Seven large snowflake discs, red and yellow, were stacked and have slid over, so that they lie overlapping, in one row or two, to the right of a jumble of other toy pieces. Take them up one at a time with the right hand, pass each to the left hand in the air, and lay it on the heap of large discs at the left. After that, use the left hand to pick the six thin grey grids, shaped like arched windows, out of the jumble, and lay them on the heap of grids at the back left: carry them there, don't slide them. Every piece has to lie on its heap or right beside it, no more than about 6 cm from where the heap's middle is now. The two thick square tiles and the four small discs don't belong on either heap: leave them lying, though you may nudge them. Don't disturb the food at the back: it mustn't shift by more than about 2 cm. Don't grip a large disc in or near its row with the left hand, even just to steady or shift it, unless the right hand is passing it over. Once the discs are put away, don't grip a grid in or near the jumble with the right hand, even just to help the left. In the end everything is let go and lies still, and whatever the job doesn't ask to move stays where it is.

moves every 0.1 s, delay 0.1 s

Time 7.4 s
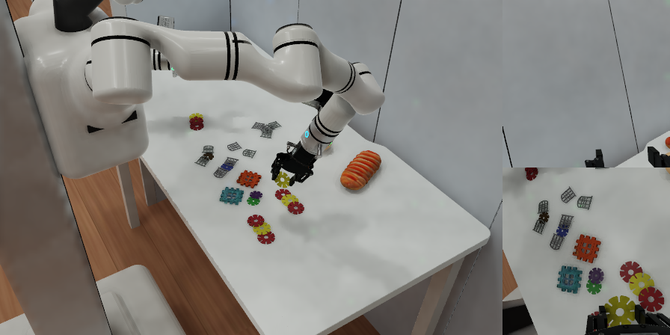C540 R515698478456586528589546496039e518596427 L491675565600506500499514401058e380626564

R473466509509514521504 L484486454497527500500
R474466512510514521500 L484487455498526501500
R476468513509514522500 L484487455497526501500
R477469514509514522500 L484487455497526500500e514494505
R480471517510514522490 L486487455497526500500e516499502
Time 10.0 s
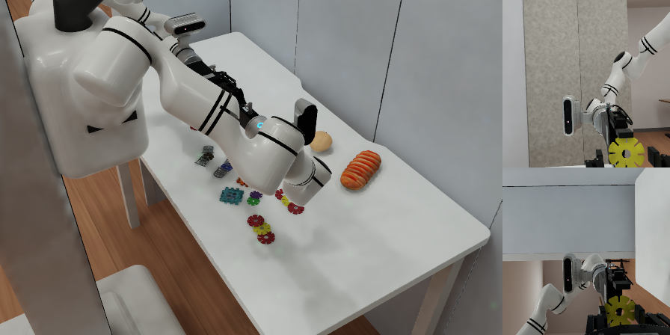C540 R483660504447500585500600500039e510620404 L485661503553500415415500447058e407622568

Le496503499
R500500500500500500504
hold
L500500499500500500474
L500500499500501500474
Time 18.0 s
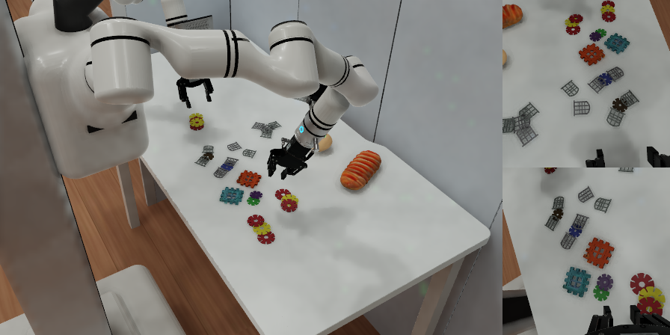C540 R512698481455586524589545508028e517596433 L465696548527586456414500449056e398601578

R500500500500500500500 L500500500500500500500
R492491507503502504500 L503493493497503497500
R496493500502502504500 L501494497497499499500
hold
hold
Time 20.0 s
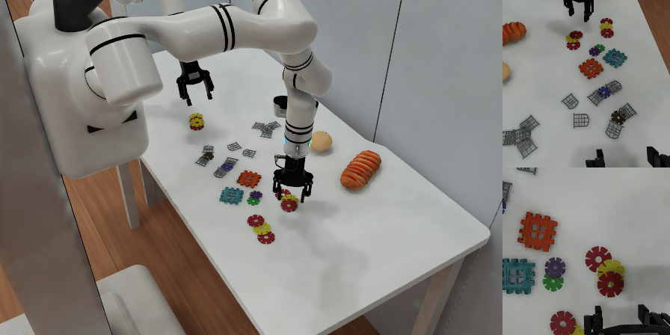C540 R523715474499600501599502490048e511586447 L465696548526586456414500449056e396601578

R500507501
R500503500
hold
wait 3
R501504502
R501509504
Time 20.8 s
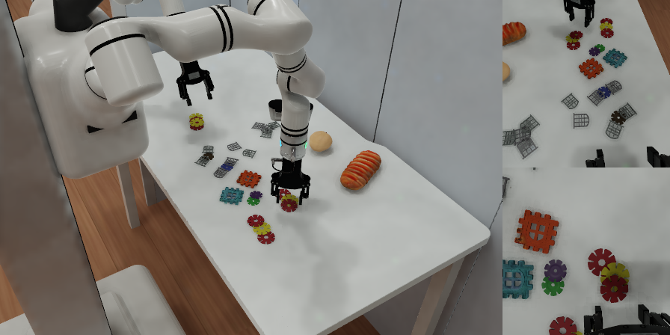C540 R523717475500600500600500490048e510589450 L465696548526586456414500449056e396601578

R500513507
R499515509
R499514507
R498513503
R498509501
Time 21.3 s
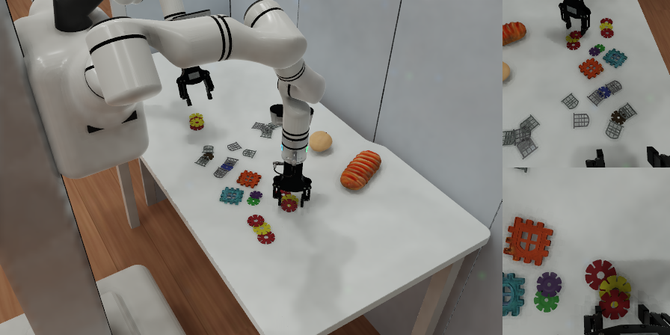C540 R524723478500600500600500490048e508596452 L465696548526586456414500449056e396601578

R497507501
R498503500
hold
hold
hold
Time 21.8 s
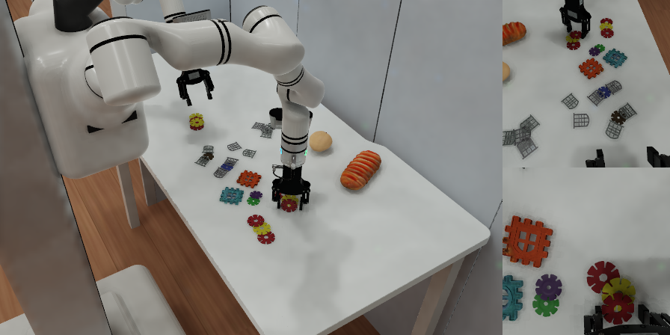C540 R524725478500600500600500490048e508598452 L465696548526586456414500449057e396601578

R499501500
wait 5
R500501501500499499481
R500500500500500499481
R500500499500500500488
R500500499500500500492
R501500500500500500492
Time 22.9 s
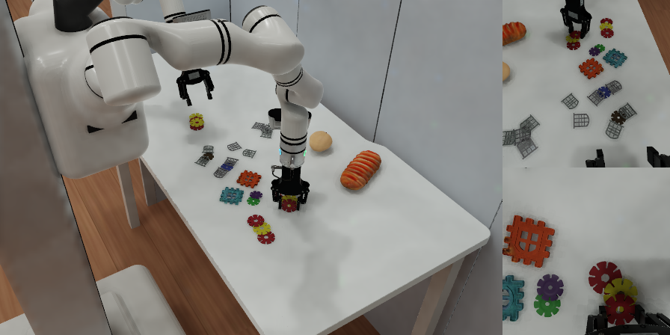C540 R523725478500600500600500490039e508598452 L465696548526586456414500449057e396601578

R501500500500500500492
hold
hold
hold
R499492500 L502497496498500498500
R498484501501501502490 L503494492495500497500
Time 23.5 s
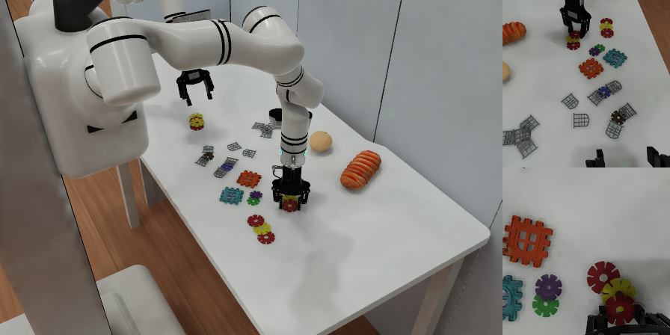C540 R523725478500600500600500490039e509597450 L465695548527585455414501449057e395602578

R497474504506504508490 L505489486491500495500
R496469504510508513490 L507486482489499494500
R495464500511512518490 L508482479487499493500
R491461501512513521490 L509480477485499492500
R490461502513514521490 L509479478485499492500
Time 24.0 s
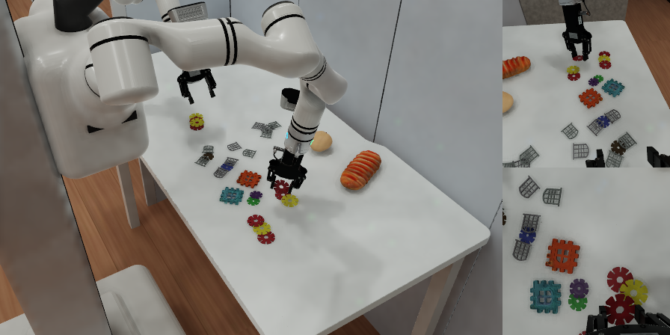C540 R516708482474595518594529481039e515593437 L469687539537571440414501449057e392607576

R487462502513514521490 L508479478485499493500
R483463504513513522490 L508479478485499492500
R482464506513513522490 L507479479485499492500
R480466508513513522490 L507479479485499492500
R479466508513512522490 L509479478486499492500
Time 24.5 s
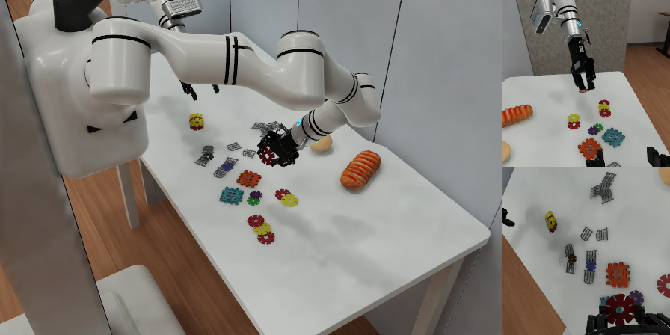C540 R506689487448571547569568475039e518597420 L473676528546547425414501448057e390616573

R478467509514512522490 L509479477486500492500
R477467511514512522490 L509479478485500492500
R475469512513512522490 L509481477485499493500
R474469514514512522490 L510482477485499492500
R473471516514512523490 L511484476485500492500
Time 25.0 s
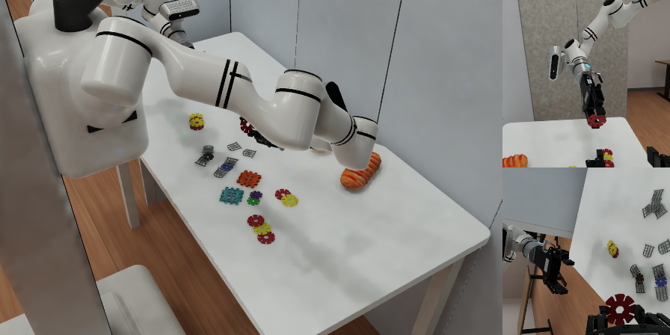C540 R495671494440533573533593484039e516607409 L477666516551520416415501448057e393625567

R472472517514512523490 L512486475485500492500e517518484
R475479517512509519490 L512489476489500494500e514514487
R480486516509507516490 L510494478492500497500
R486492514505505510490 L509496483496500498500
R489496510503502505490 L509497486
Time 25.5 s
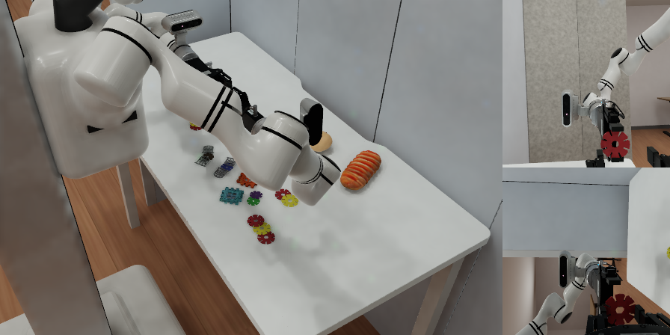C540 R484661502447502585502600499039e511618403 L483661506552500415415500448057e398633561

R496498506 L507498490
R498499502 L504499492
L502501496
L501501497
L500501498
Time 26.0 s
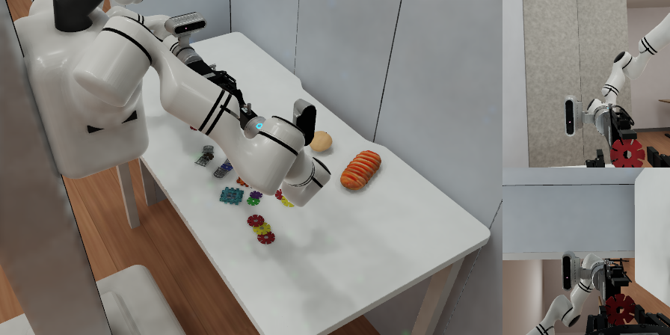C540 R483660503447500585500600500039e510620404 L485661503553500415415500447057e399633560

L500500498
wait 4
L501499497500500500474
L501498495500500500474
L500499497500500500483
L499500500500500500493
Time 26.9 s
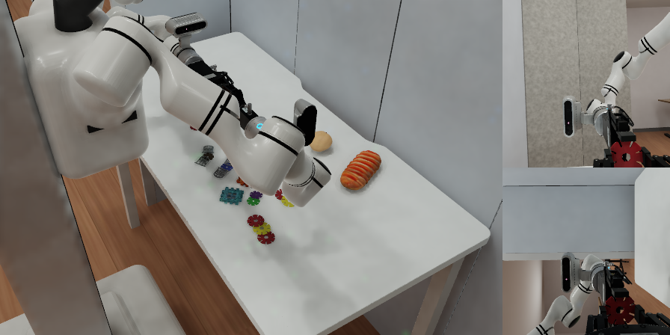C540 R483660503447500585500600500039e510619403 L485660502552500415415500448038e399634560

L499500500500500500493
L499500500500500500493
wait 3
R502501498500500500514 L498500502
R504501495500500500511 L497500505
R509504489498497495508 L493503514504500503490
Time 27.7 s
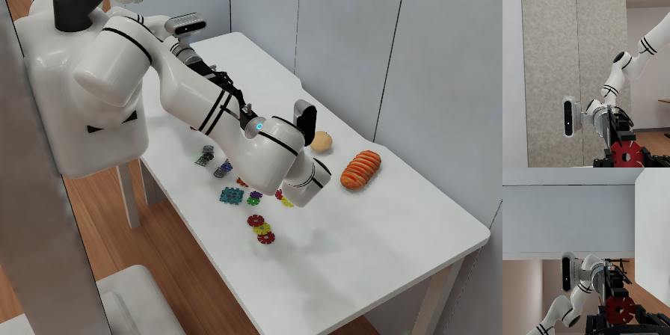C540 R483661503447500585501600500048e511618405 L484660502552500414414500448038e397632561

R513506483496493490500 L491506523508499505490
R522511479494488482500 L487512532515499508490
R526516478493484477500 L485518537519500511490
R524517480493483474500 L486521539521500511490
R517517481493482474500 L486522537521500511490
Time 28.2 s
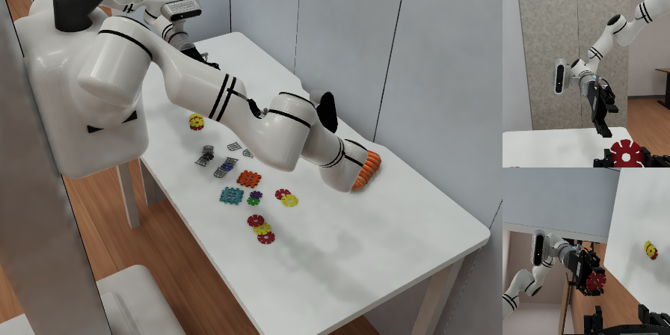C540 R492668493434527570532595495049e515610411 L477667517550530418415499448038e392620570

R516519481492482475500 L487523537521500511490
R518521483493483475500 L488525537521500511490
R520524485493483475500 L489526536521500511490e505463513
R523527486492483475500 L489526536521500511490e509464511
R526528490493483475500 L489527536522500512490
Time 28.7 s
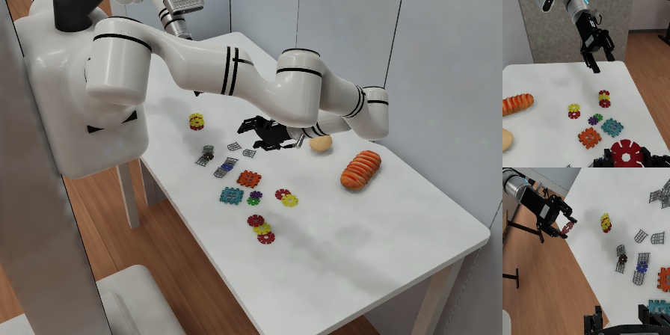C540 R500681484436564543571571500049e518599422 L470680535539566436415499447038e392604577

R529529492493483475500 L490528535522501512490
R530531494493483476500 L491529534521501511490
R530531496493483476500 L492529533521501511490
R530533499493483476500 L492531532521501511490
R528533501493482476500 L493531531521502510490
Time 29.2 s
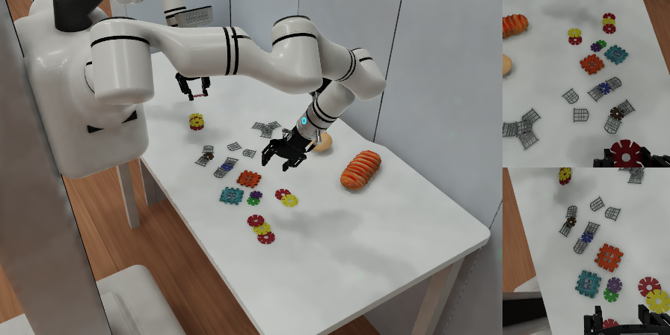C540 R516697480462591518592535519049e516593434 L463696553520592466416499446038e402593578

R522534500493482476500 L493534528521502511490
R516534499493482477500 L494535524521502511490
R510528500494485481500 L497531518517502509490
R505522502495487484500 L499526513514502507490
R502516502498492491500 L501518508508501504490e512520492
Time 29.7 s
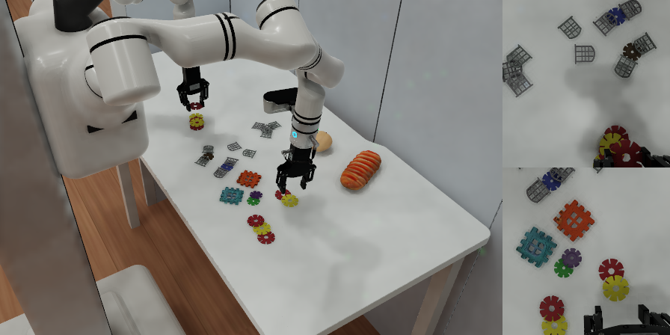C540 R526713479497600501591502541049e512591446 L459713563502600497415500447038e417594575

R499513502499496496500 L502513503503501502490e499522497
R501507499 L501507502
R500503499 L501502500
hold
hold
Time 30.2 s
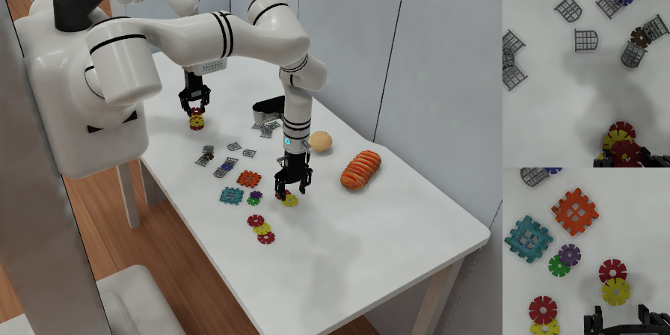C540 R525717480501600500589499545049e510593450 L460716564500600500415500448038e419600573

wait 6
R500504502 L501504500
R499509505 L501508501
R496514507 L501512500
R494516508 L501514500e495518497
R495515506 L500513500e494518498
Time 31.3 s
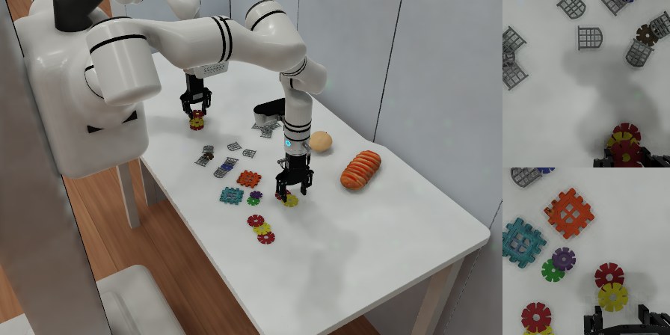C540 R526721482501600500590499544049e508597451 L460720565500600500415500448038e419602572

R495513504 L499510499
R496510502 L500506500
R497507501 L501505499
R498504501 L501503499
R498501501
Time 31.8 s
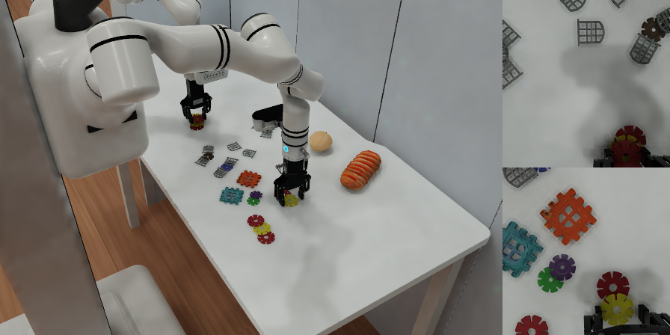C540 R525725483501600500590499544049e507602452 L460723565500600500415500447038e419607571

R498500501
hold
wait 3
R500500500500499500483 L500500500500500500520
R500500500500500500483 L500500500500500500520
R500500500500500500489 L500500500500500500515
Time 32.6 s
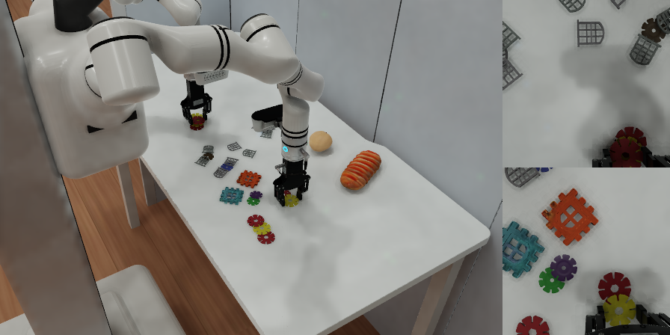C540 R524725483501600500589500545040e506602452 L460723565500600500415500447054e419607571

R500500500500500500492
R500500500500500500492
R500500500500500500492
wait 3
R499493500501500501490 L500491499499500499500
R498485500501501502490 L501482498498500498500
R498476502503507509490 L503472494491500494500
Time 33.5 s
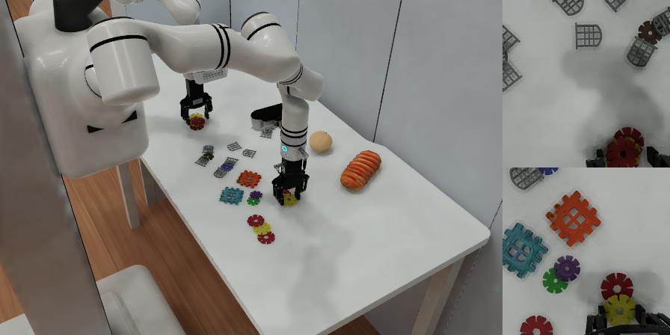C540 R523723483499600500589501545040e508601450 L460720564501600499415500448056e415605573

R496472503505511515490 L504468488485500491500
R495468497505516519490 L506465485483498490500
R487465495505518522490 L508463479481498489500
R481463496506518522490 L508463477481498489500
R477463496506517522490 L507464477481498489500
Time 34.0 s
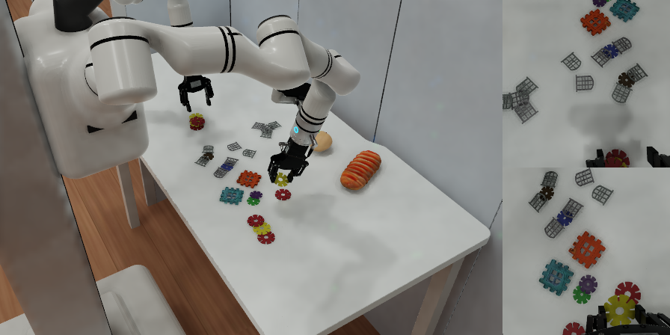C540 R515706485466593515592530524040e513599441 L464703554519593469414500449056e402601577

R476463498506517522490 L509465474480499489500
R476464500507517523490 L509467475480498489500
R477466502507517523490 L510468473480498489500
R478467503506517523490 L509469471480499489500
R480468506506517523490 L511470470480499489500
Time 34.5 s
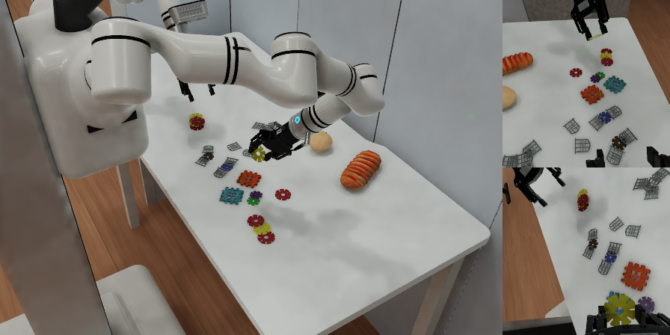C540 R502687487440570539577564504040e517601428 L469686540537571440414501448056e392607576

R481469508506517524490 L511470470480499489500
R485472510507517524490 L511471469480499489500
R487474511507517524490 L512472469481500489500e502520491
R488477512507518525490 L513473468481500489500e505522489
R488478513507517525490 L512475467480500490500
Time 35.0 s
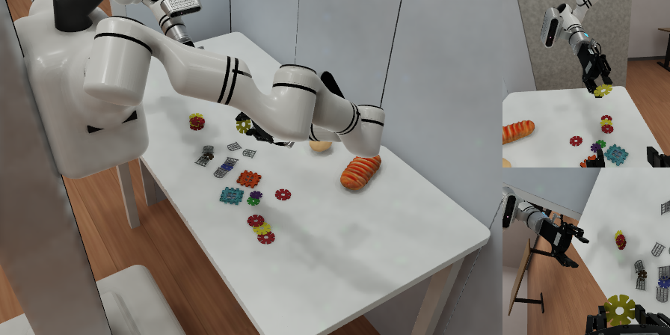C540 R494671494433535565542590495040e516609417 L475672524549537421415501448056e391619571

R483479513507517525490 L513477466480500489500
R479478515507517524490 L515478467480499489500
R480483512505514521490 L513482471483499491500
R485488511504511517490 L512487475487500493500
R489494510502507510490 L511491480493500496500
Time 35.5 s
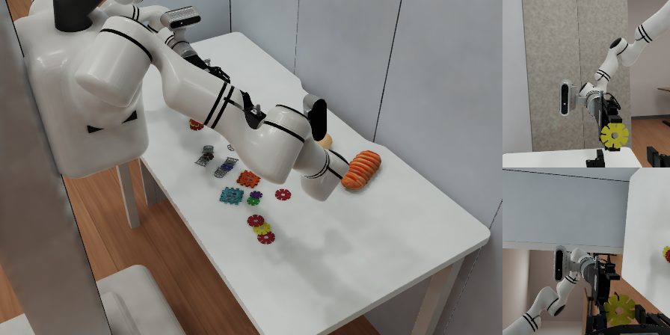C540 R486661501445503583505600499040e512617406 L482662508553503415415500447056e397631562

R491498509501503505490 L510493483497500499500
R497499505 L507496488
R499500502 L504498491
L502500496
hold
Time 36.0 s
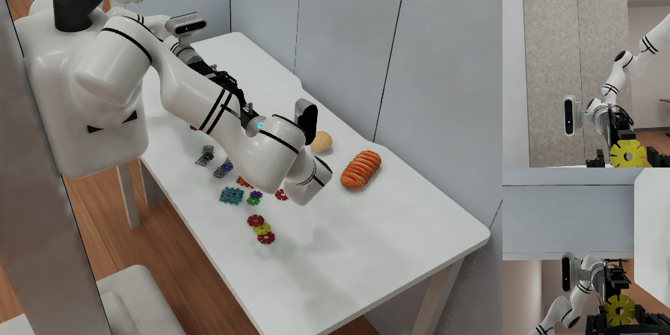C540 R483661504447500585500600500040e510619404 L485661503553500415415500447056e399634559

hold
hold
hold
L498499499500501499476
L498499498500501499476
L498499499500500500484
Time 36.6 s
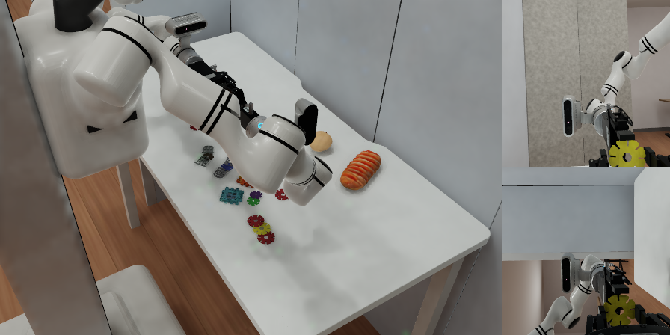C540 R483661504447500585501600500040e510619404 L485661502553500415415500447044e399634559

L499499499500500500493
L499499500500500500493
L499499500500500500493
hold
hold
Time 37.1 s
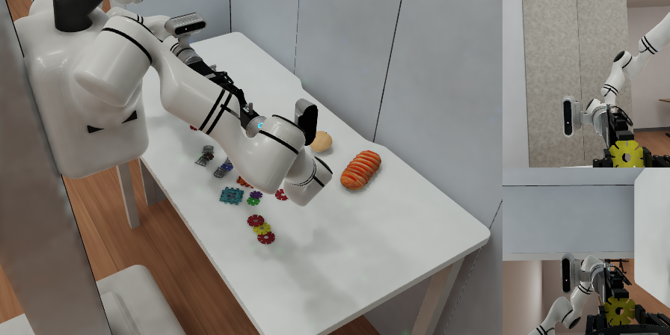C540 R483660504447500585500600500040e510620404 L485661502553500415415500447040e398634559

hold
R502500497500501500514 L498500503
R503501495500501500510 L496500505
R510504488495500497506 L493504515505500503490
R513506483491499494500 L491507525510499506490
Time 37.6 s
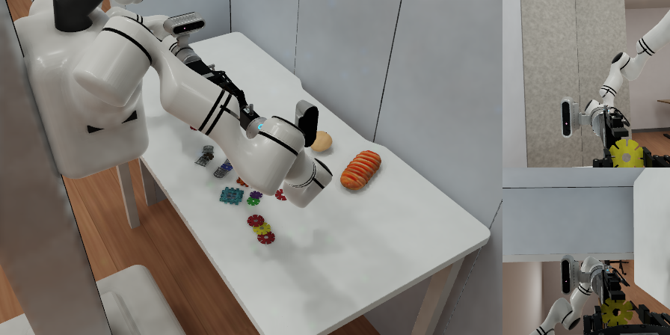C540 R485661502448503585501600497050e511616403 L483661504552502414414500448040e396631562

R521514480484500489500 L487514535517499509504
R525521479479500487500 L484520540521500512500
R528524481477500485500 L484524543523500513490
R527526485478499484500 L485526541524500512490
R525527489478499485500 L487527541524500512504
